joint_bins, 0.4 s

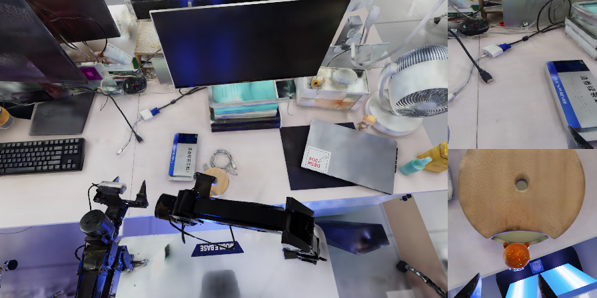R joints 74 112 91 -71 25 92, 169 24 101, 39 -14 -91, -32 -95 1, 39. L joints -2 11 6 -7 8 3, 241 263 133, 94 -19 -27, -19 -98 1, 87. Camera 3 -45 890, 40 -1 -91, -6 -100 -2

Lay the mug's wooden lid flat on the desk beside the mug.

127 111 129 108 133 129 118 116 169 156 110 142 141 255
